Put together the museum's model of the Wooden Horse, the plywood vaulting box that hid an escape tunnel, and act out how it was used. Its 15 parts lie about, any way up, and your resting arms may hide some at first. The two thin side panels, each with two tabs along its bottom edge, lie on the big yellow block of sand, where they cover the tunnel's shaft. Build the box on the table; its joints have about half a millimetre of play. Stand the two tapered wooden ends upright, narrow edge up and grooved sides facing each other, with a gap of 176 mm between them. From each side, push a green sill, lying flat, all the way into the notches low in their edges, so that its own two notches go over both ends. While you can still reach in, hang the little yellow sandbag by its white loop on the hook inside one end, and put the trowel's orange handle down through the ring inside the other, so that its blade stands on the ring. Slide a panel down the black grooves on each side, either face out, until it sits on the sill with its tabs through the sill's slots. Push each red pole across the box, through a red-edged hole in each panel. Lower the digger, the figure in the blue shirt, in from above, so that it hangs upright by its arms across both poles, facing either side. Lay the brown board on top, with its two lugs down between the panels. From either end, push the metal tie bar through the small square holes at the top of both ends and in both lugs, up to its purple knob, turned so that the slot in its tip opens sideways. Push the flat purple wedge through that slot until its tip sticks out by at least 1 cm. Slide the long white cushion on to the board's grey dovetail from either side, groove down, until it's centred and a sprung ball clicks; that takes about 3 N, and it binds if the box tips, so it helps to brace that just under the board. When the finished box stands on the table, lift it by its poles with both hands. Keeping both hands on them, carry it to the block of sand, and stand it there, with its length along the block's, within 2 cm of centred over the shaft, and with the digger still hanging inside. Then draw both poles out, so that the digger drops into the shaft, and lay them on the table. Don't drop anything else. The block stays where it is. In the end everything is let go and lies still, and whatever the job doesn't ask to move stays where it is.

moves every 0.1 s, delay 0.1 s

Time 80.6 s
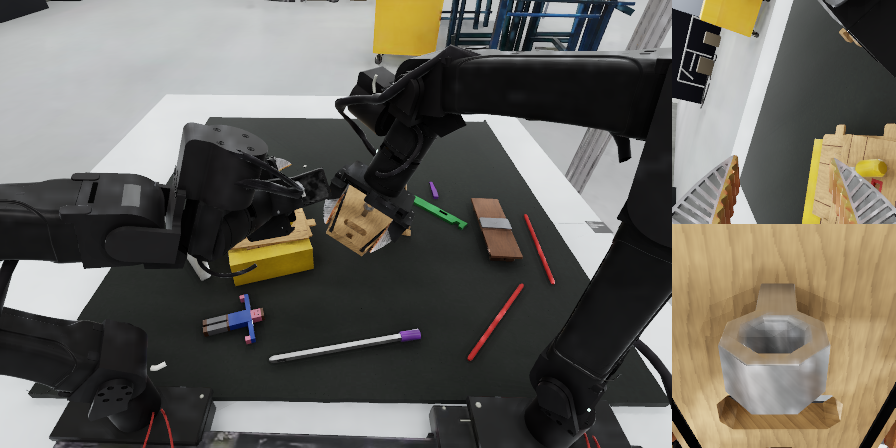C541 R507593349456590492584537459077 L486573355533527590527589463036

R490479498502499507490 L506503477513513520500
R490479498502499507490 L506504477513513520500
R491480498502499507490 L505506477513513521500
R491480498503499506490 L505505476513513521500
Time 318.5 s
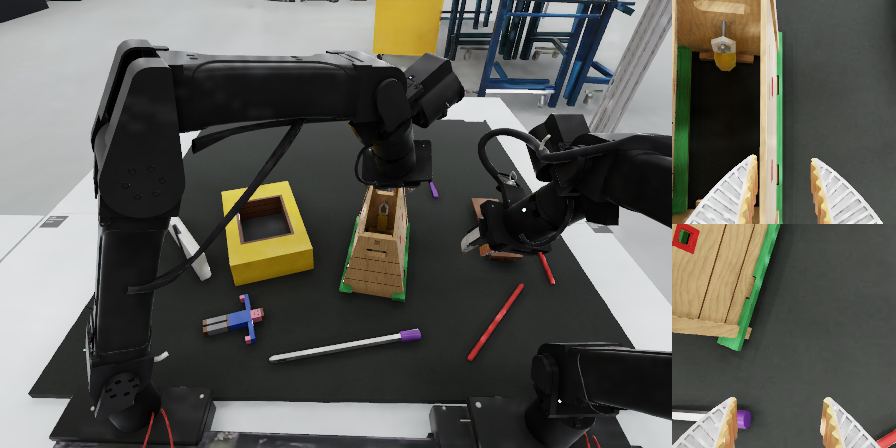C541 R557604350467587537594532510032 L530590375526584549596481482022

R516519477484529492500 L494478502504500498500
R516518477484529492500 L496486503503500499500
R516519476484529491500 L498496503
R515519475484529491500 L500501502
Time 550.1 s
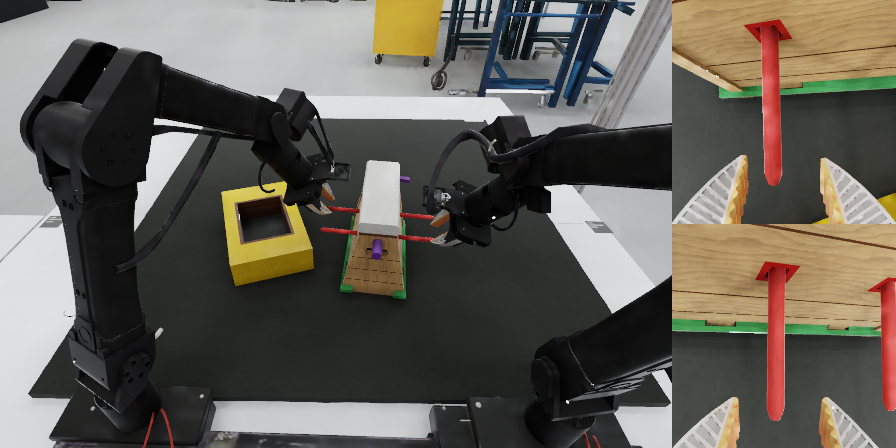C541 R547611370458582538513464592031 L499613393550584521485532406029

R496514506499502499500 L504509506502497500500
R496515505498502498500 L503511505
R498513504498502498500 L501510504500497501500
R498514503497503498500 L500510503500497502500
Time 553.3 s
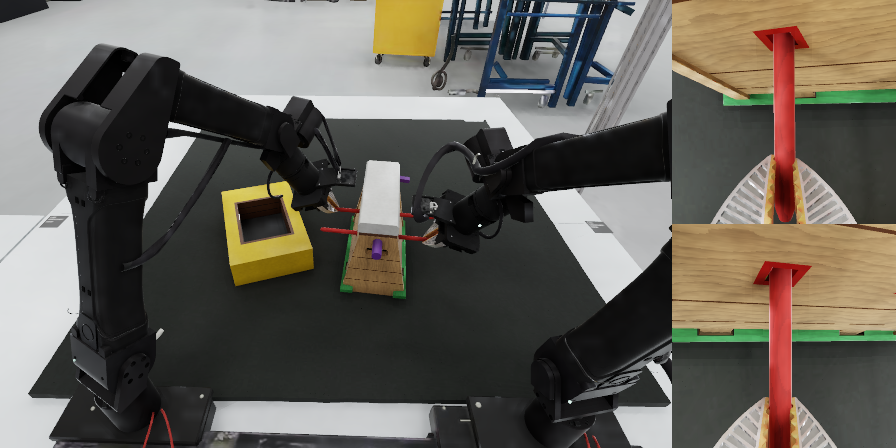C541 R545618371460584537514466593007 L501617395549584523487533407007

R500499500500500500494 L500500500500500500494
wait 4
R500495498 L499495499
R501492496498500500494 L499491498
R501486495 L498484498499500500494
R500480495 L498478497
R499472496 L498468498
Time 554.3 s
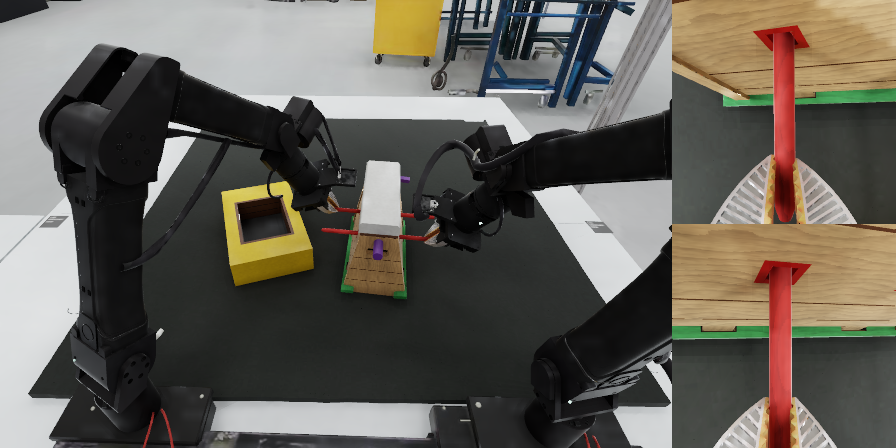C541 R546617371461586535514468594007 L502617394549584523487533406007

R498464497 L498460499500500501494
R498455500503499502494 L497451501
R498448502505499502494 L498442504504500500494
R500445505506500502494 L499435507506500498494
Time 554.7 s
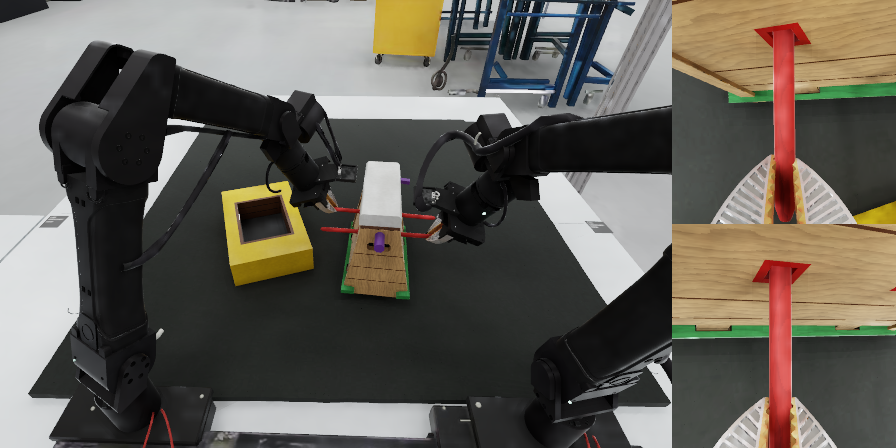C541 R545612368461588529513474596007 L501614392547587517486526404007

R500443505508500502494 L499431507507500498494
R500447506509500502494 L499431508508500497494
R500450506509500503494 L500433508510500496494
R499457507510500503494 L500440509510500496494
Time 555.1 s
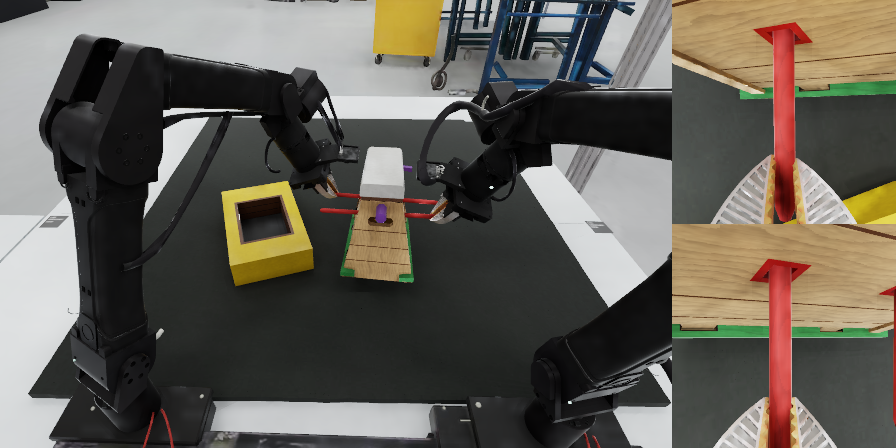C541 R545601369462588528513475596007 L501605392545588515486523404007

R499462508510500503494 L500445509511500495494
R499469507510500503494 L500450509511500495494
R499473507510500503494 L501454509511500495494
R499475507510500503494 L501455508511500495494
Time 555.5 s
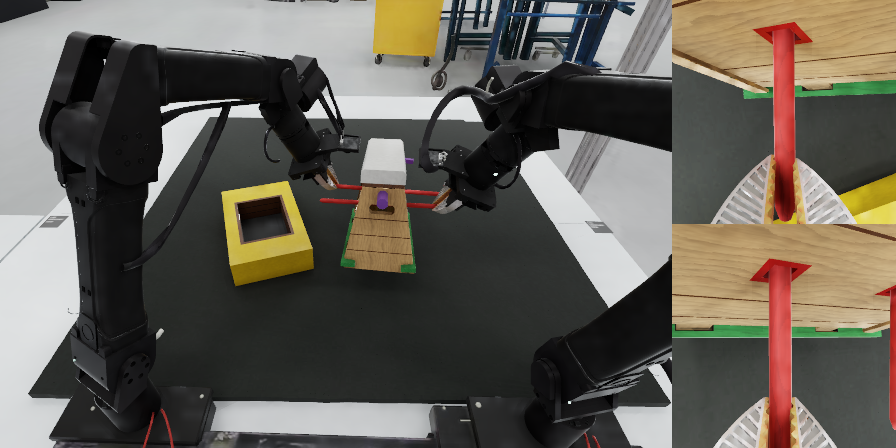C541 R546597369462588529513474596007 L501601393545588514486523404007

R499475507510500503494 L501455509511500495494
R499475507510500503494 L501455509512500495494
R499475507510500503494 L501455509512500495494
R499478507509500503494 L501459508511500495494
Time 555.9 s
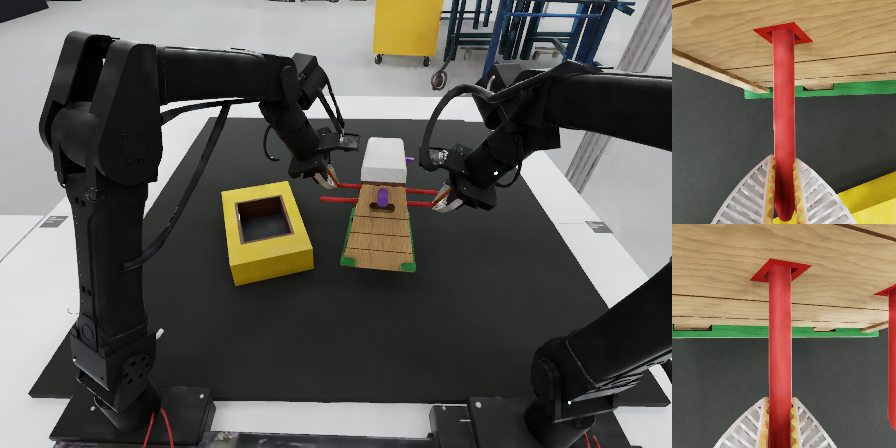C541 R545595369462587530513473595007 L501599393545588515486524404007

R499485506506500502494 L502465508510500495494
R498495504503500502494 L504476506507501495494
R499502503 L505487504504501496494
R499504502 L505494502502502496494
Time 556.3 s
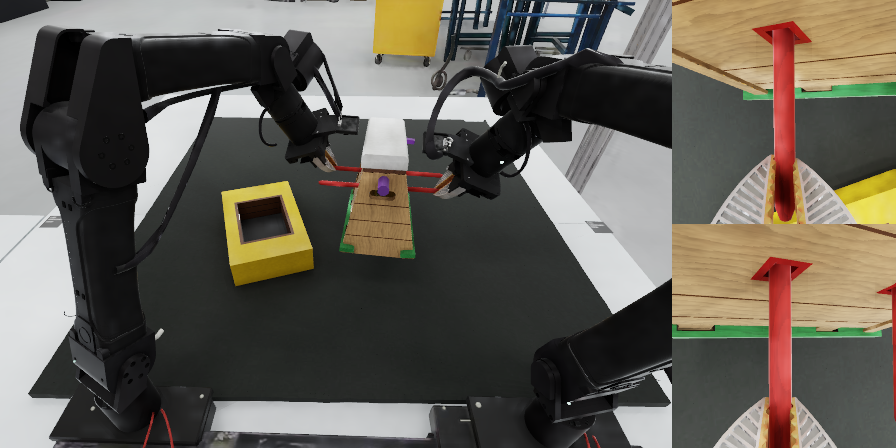C541 R545589371461584536513466593007 L501591394546586522487531406007

R499504502 L505498502501502497494
R499504502 L505499502500502497494
R499504502 L505499501500501497494
R499504501 L504499501500501497494
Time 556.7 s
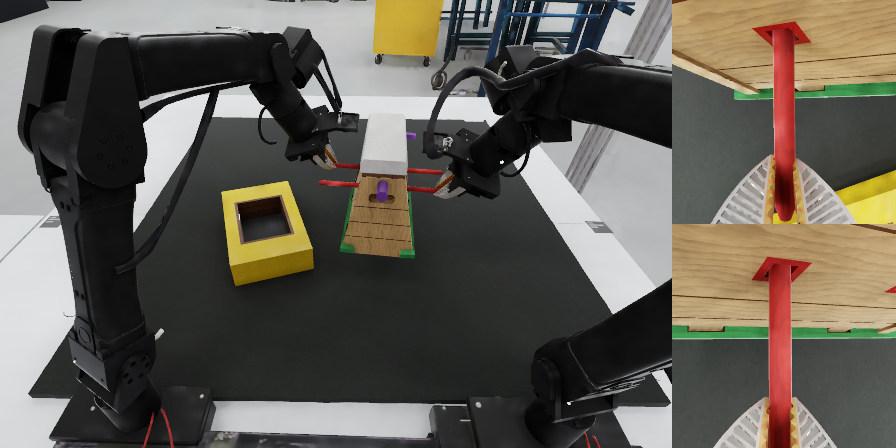C541 R545589371460584537513466593007 L501590394546585523487533406007

R499505500 L504500500
R499505499 L504500499
R499504499 L504501498
R498503499 L503501498
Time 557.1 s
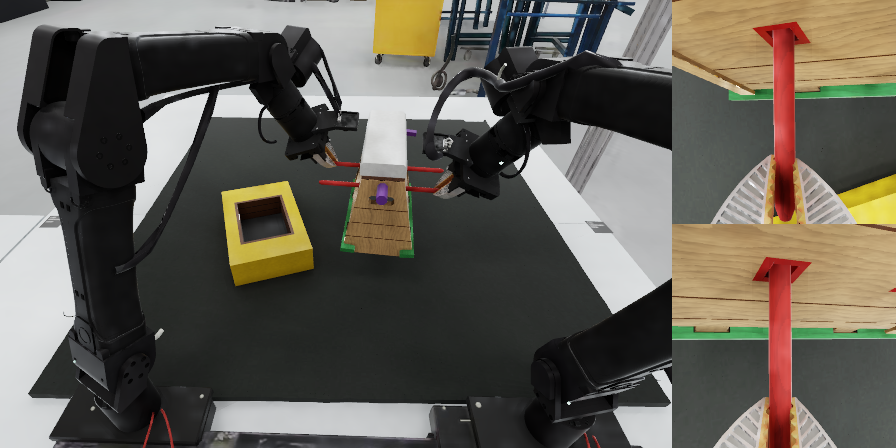C541 R545590371460584537514465593007 L501590395547585524487534407007

R498501500 L502502498
R498501500 L502502498
R498501500 L502502498
R498501500 L502502498
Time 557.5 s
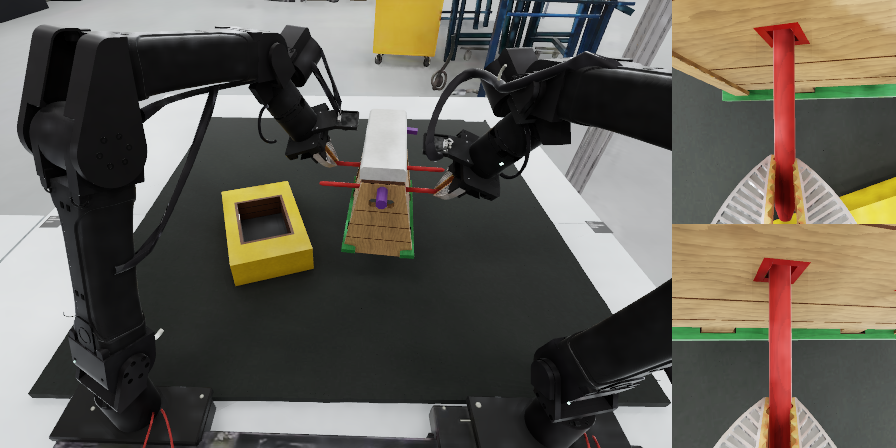C541 R545590371460584537514466593007 L501589395548584524487534407007

R498501500 L502502498
R498501500 L501502499
L500502499
L500502500
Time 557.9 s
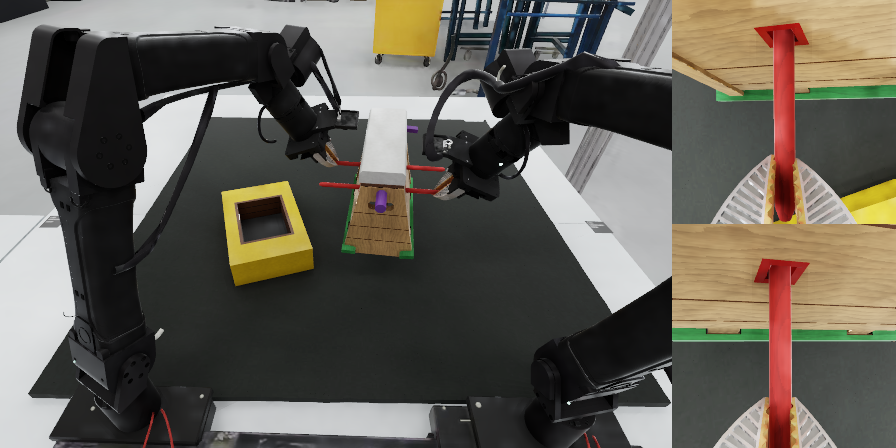C541 R545590371460584536514466593007 L501589395549584524487534407007

L500503499
L499503500
L499503500
R490499504500498500494 L488503501499497501494
R481499509500496500494 L478502503500496500494
R470498514501494500494 L466501502500494500494
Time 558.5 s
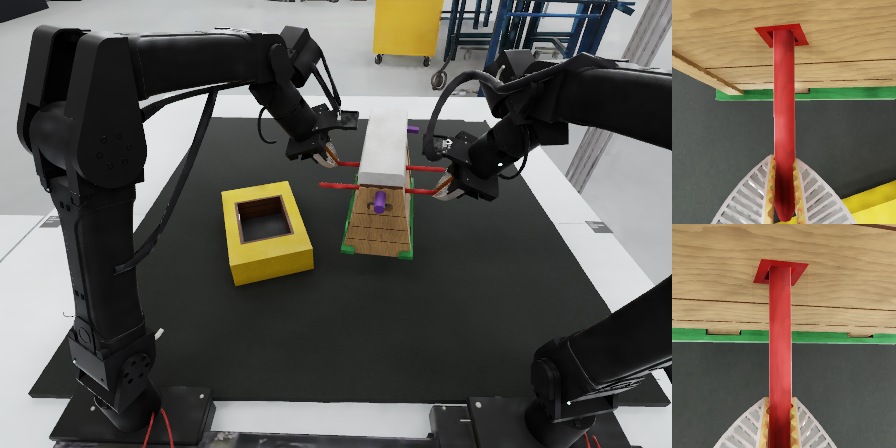C541 R545591371460585535514467594007 L501590395549584523487533406007

R463492518502492500494 L457496503501492501494
R460486521504491500494 L454490506504491500494
R460484522504491500494 L454488507505492500494
R470486516504494500494 L467491505504495501494
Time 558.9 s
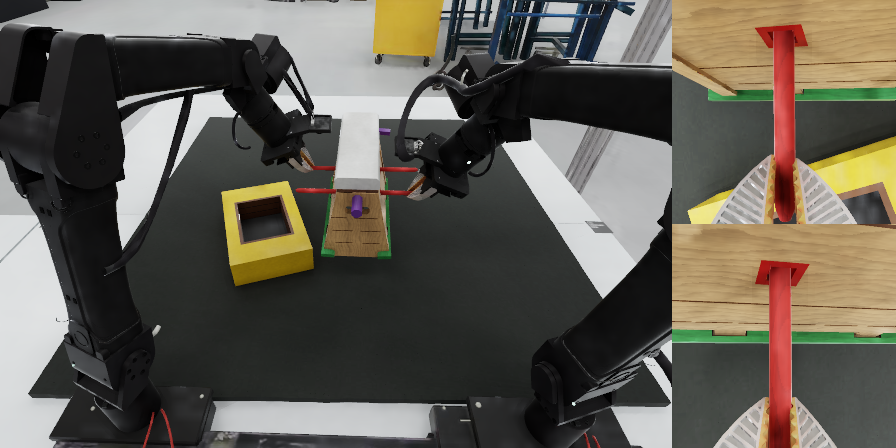C541 R533593376456585530505469595007 L488592395547585525496530405007

R471488515503494499494 L467493505503495501494
R469489514502493499494 L464495504502494501494
R472489511501494498494 L469497501502495501494
R469489511501493498494 L465496501502494501494
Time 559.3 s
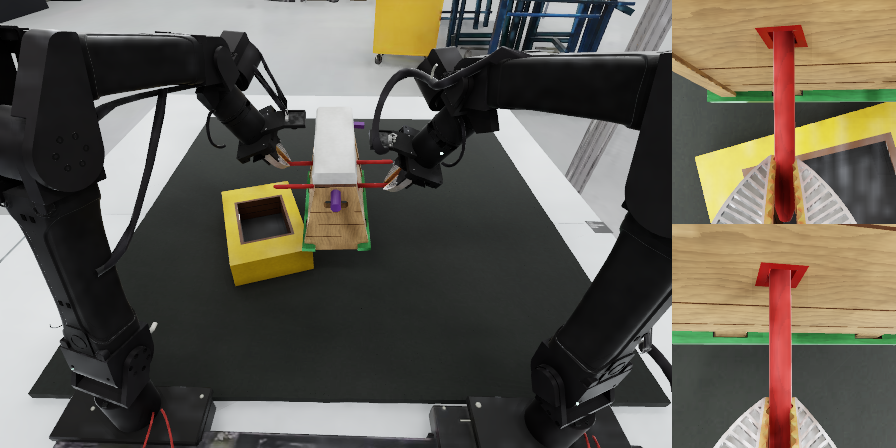C541 R524593381453584528498468595007 L477591397545584529504531405007

R467489511501493498494 L463496501502494501494
R473490509501494498494 L470496501501496501494
R470490511501493498494 L466497501501495502494
R468491510501492498494 L464498500500494502494
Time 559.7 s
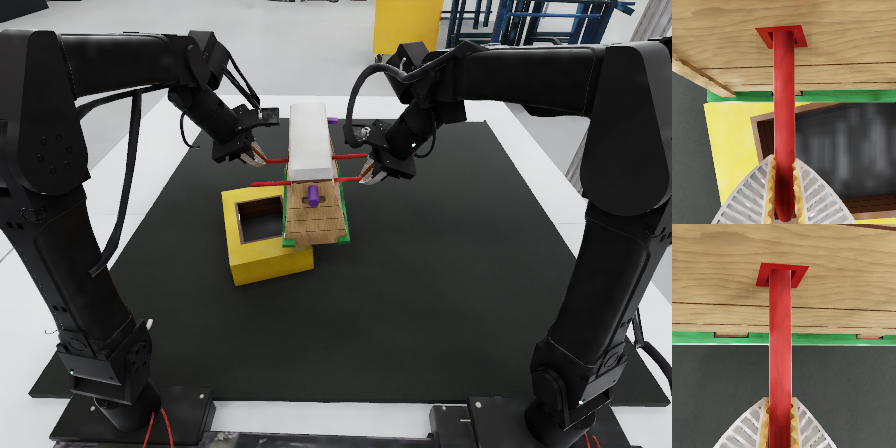C541 R514593386451584525492468594007 L466591398543584534510532406007

R473491507500493498494 L470498499500495501494
R469492508501492498494 L465499498500494502494
R468492508500491498494 L464499497499493501494
R473492505500493498494 L470500497499494501494
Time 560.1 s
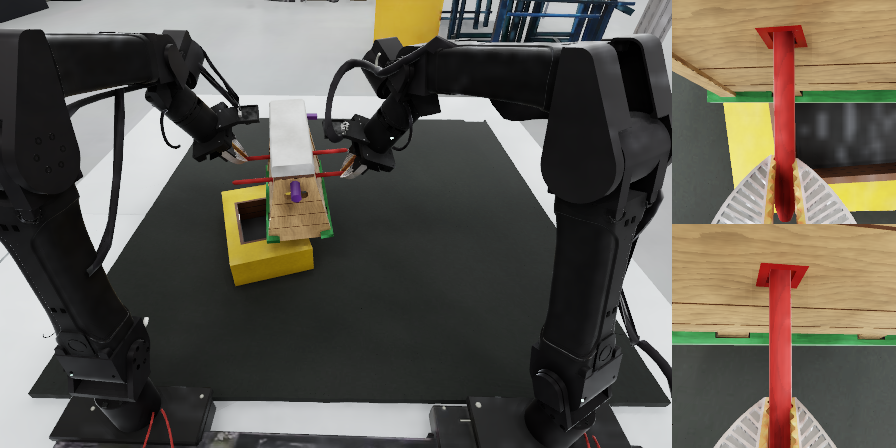C541 R505593390450584522486467593007 L456590400541583537516534407007

R472494505500493498494 L469502497499494502494
R476496503500493498494 L473504496499495501494
R477495504500494498494 L475503497499495501494
R478498503501494498494 L477505497499495502494
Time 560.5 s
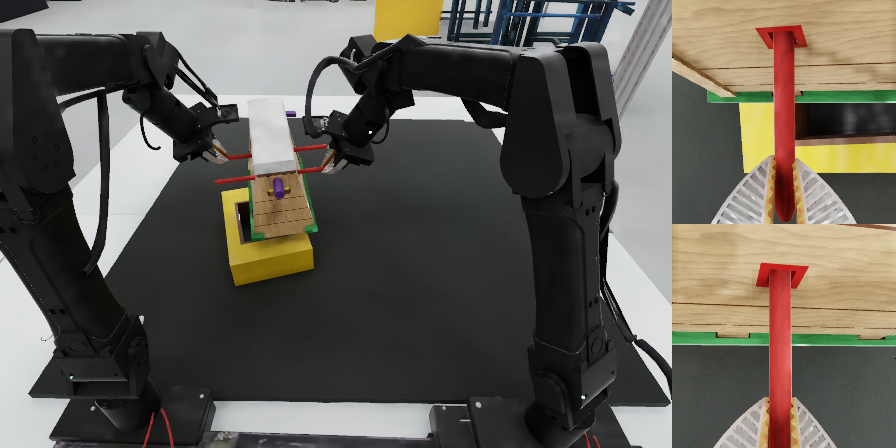C541 R496593394448584519479467592007 L447591400538583541522534409007

R483498501500495498494 L482506497499497501494
R486498501500496498494 L485507497499497501494
R488498499501497498494 L487507497498497501494
R491498498501497498494 L490508497
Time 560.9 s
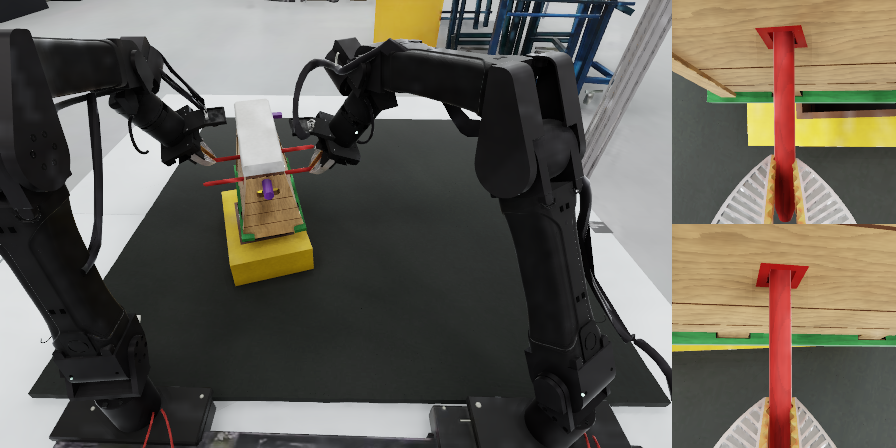C541 R490595397447583517476467591007 L441592401536583543526535410007

R492498498501498498494 L492508497
R491500499501498498494 L491510497
R492500499501498498494 L491510497
R493500499502498498494 L492511496498498501494
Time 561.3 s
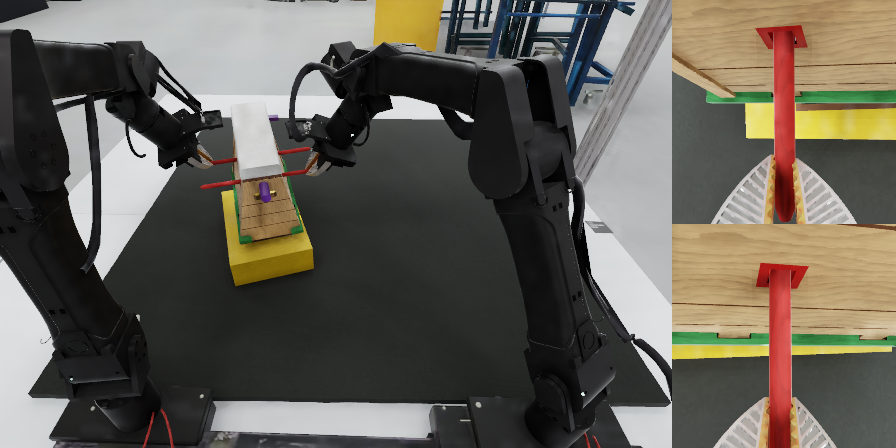C541 R489597397447583515475467591007 L440594401536583543527535410007

R494500499502498498494 L493510497498498501494
R495498499502498498494 L494508497
R495496499502498498494 L494505497498498502494
R495495499503498498494 L494504497498499502494
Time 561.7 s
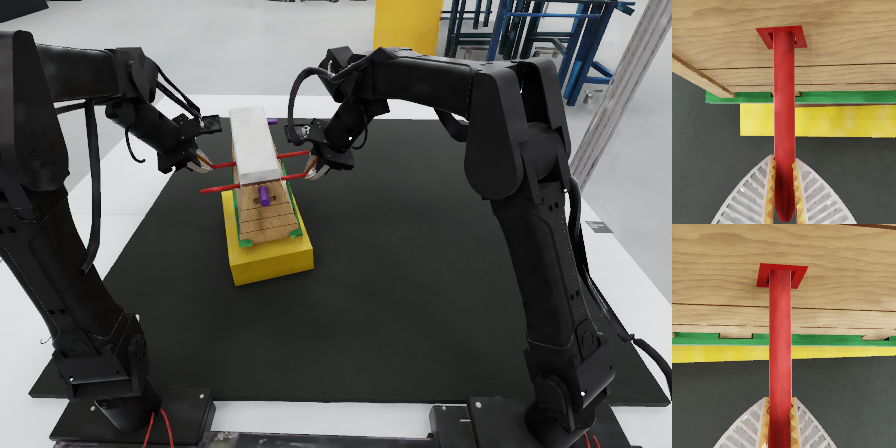C541 R488598397447584514474468591007 L439595400536583543527534410007

R495494499503498498494 L494504497498499502494
R495494499503498498494 L494504497498499502494
R496494499502499498494 L495504497498499502494
R497494498502499498494 L496504497
R499495498 L498504497
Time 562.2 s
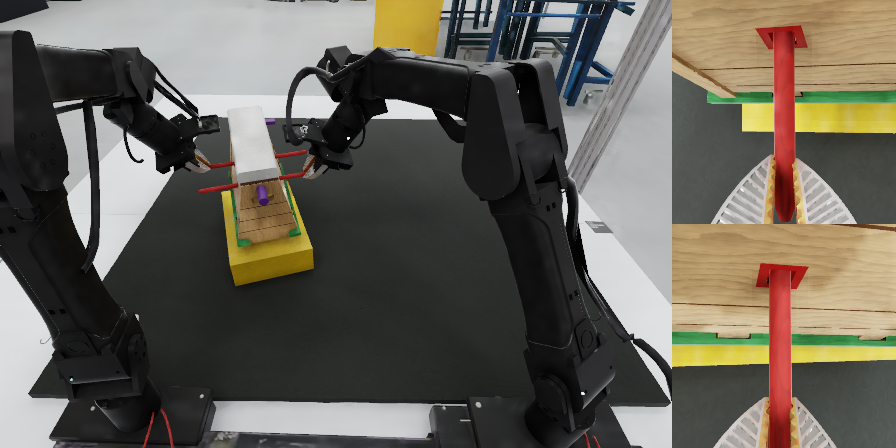C541 R487598398447584515474467591007 L438595400536583543528535410007

R500497497 L499504497
R501499498 L499504497
R502501498 L500503497
R502501498 L500503497
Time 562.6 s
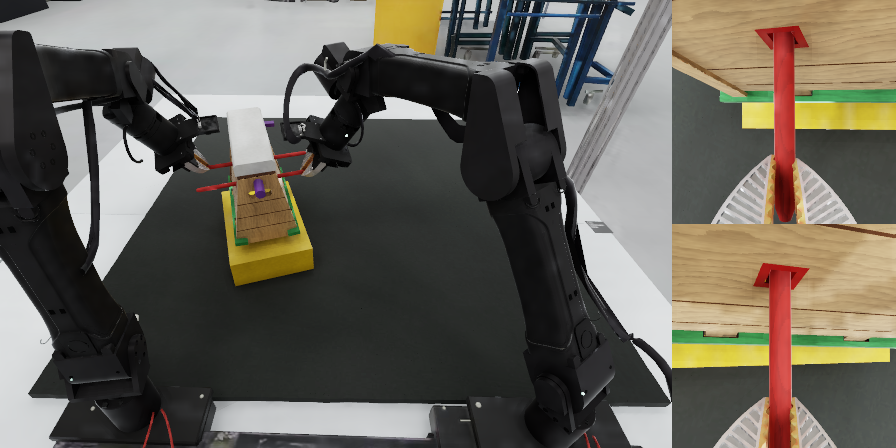C541 R487597397447584516473466590007 L438596400535583543528535410007

R501501498 L499503498
R502501499 L498502498
L498502499
L499502499
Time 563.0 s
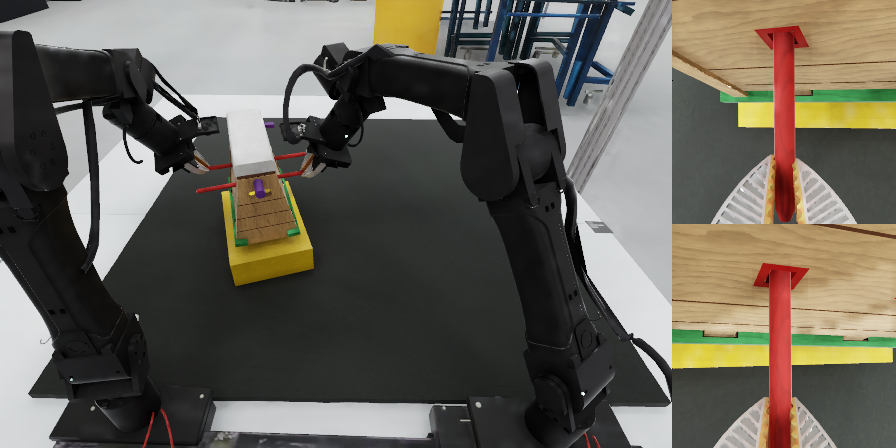C541 R487597397448584515473467590007 L438596400535584542528534410007

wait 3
R501502501 L499503501
R500505502501500500494 L499506502
R500508502 L499509502
R500511502 L498512502
R500514502 L498513503
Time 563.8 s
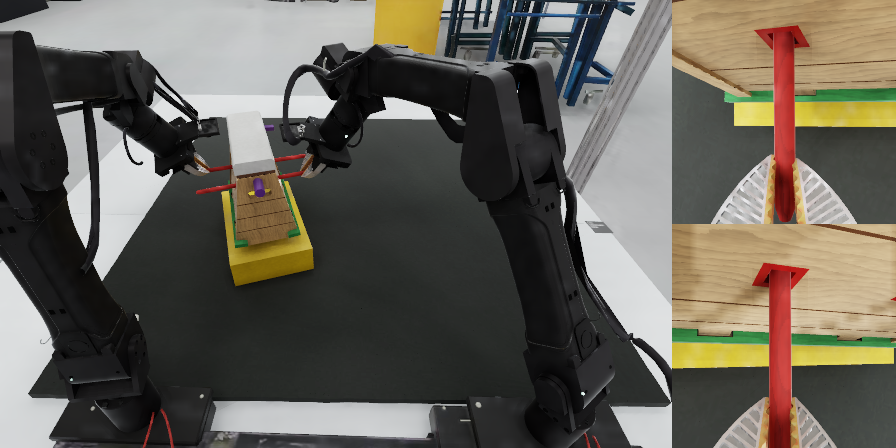C541 R487597397448584515472467590007 L437597399535584541528533410007

R500514503 L498512504
R500511504 L499510505
R501510504 L500509506
R502509504 L500509505
